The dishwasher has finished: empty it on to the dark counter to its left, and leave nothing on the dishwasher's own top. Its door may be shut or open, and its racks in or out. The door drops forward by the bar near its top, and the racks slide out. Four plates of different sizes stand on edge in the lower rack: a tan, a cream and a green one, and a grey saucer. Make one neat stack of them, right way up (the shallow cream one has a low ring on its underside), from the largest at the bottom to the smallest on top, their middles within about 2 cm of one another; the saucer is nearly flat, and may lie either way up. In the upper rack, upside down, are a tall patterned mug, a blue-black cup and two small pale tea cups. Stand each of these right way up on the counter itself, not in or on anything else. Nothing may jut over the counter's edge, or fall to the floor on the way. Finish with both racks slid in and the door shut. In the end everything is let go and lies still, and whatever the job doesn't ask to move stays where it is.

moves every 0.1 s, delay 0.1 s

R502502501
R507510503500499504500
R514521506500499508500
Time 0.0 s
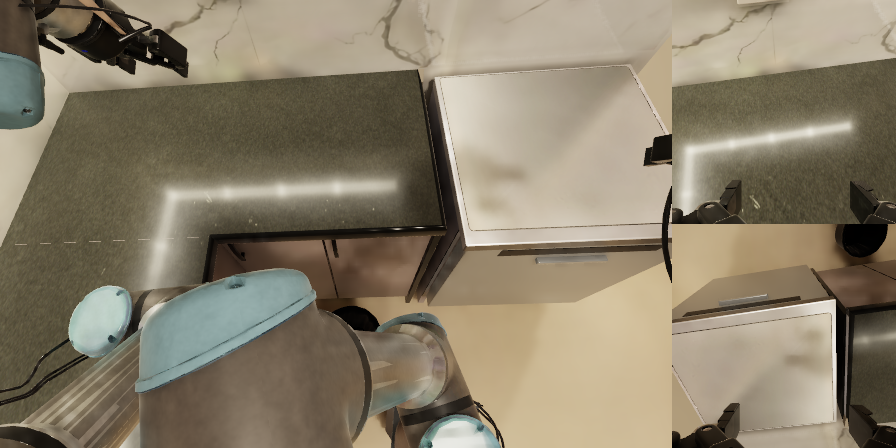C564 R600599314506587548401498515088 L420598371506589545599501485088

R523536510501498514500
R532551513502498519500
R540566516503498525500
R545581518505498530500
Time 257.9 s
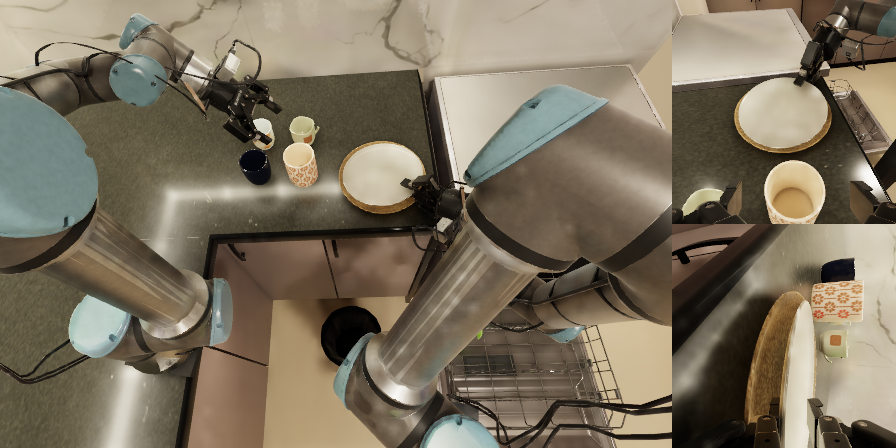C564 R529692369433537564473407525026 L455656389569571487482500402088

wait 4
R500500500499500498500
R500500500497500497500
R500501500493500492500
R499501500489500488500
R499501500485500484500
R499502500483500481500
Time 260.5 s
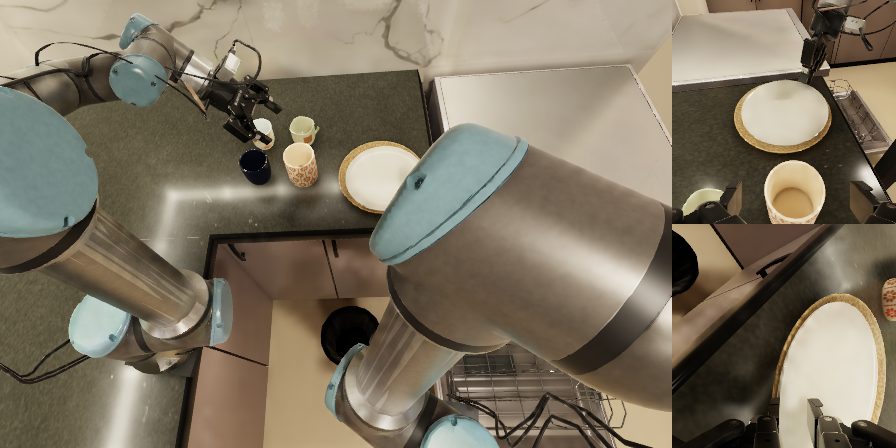C564 R535693363455578543443437553026 L455656389569571487482500402088

R507486493
R505489495
R503493496
R501497498
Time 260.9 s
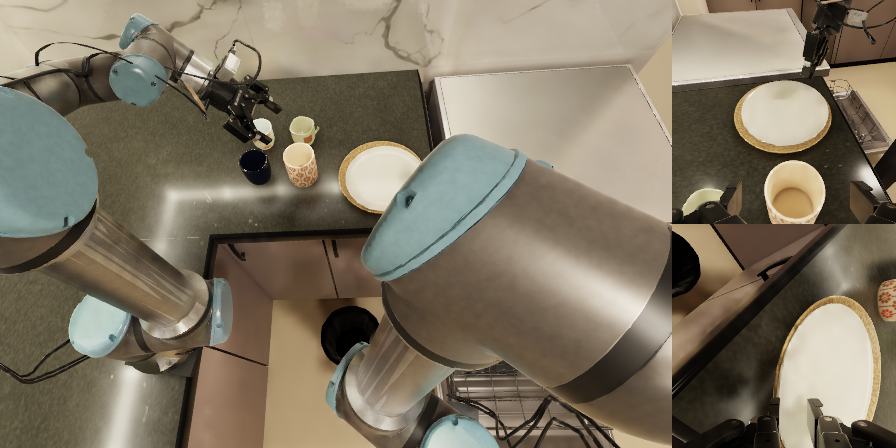C564 R536690362455578543443437553026 L455656389569571487482500402088

R500498499
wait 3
R499500499500501501500
R498500498499503504500
R495499497498506510500
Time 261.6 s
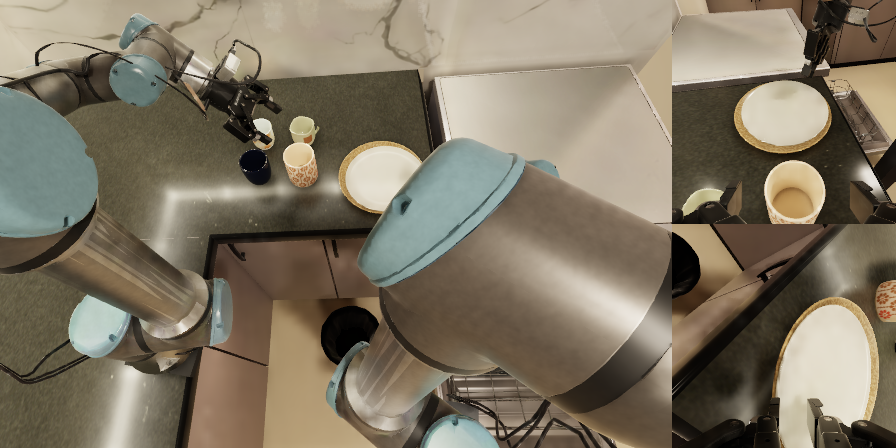C564 R536689361454578544444437553025 L455656389569571487482500402088

R493497495496509517500
R490495494494514524500
R489491494492518532500
R489486494490522539500
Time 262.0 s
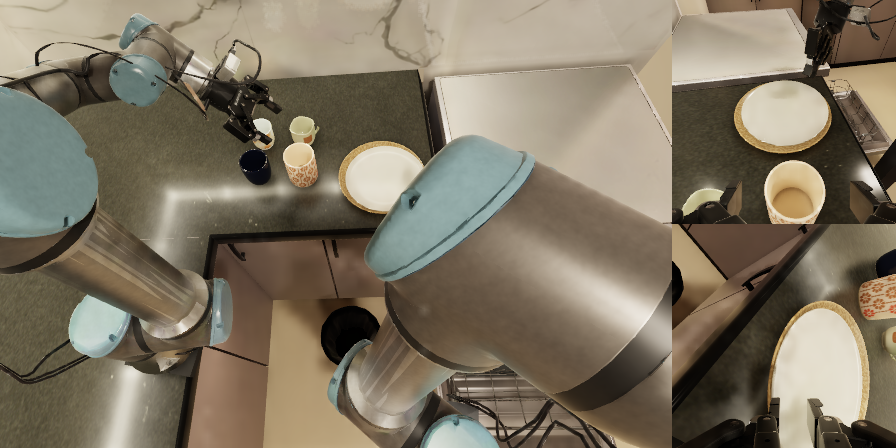C564 R535688360448573545456432558025 L455656389569571487482500402088

R492480496489526545500
R497473499487530551500
R505466502486533557500
R516459506486537562500
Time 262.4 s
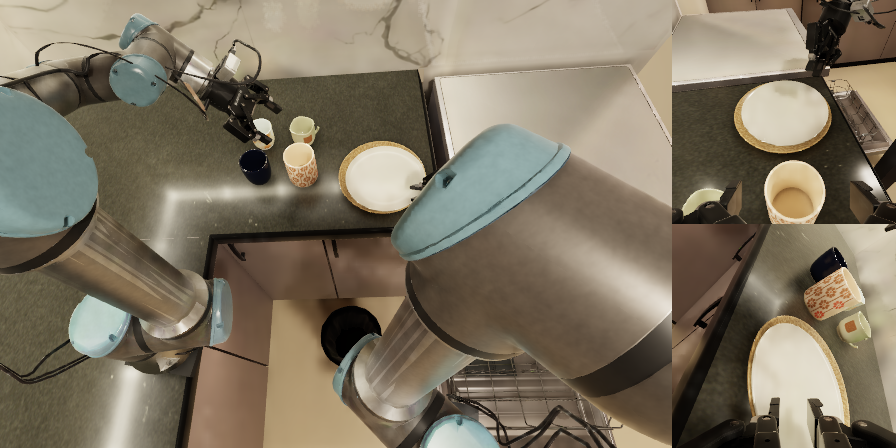C564 R532683359435555552495428569025 L455656389569571487482500402088

R530453509486539567500
R547450510487541571500
R565449510488543574500
R584451507490544577500
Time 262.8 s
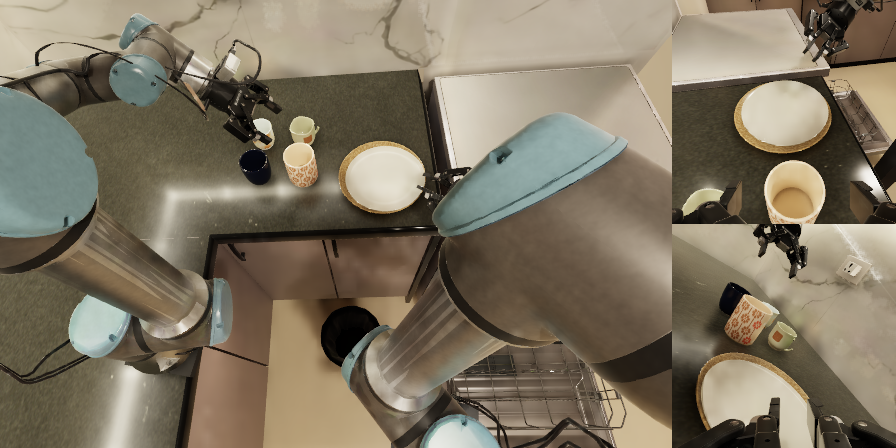C564 R538672361433524570552449568025 L455656389569571487482500402088

R601457502492545578500
R617465494495545579500
R629475483498546579500
R602485483500535560500
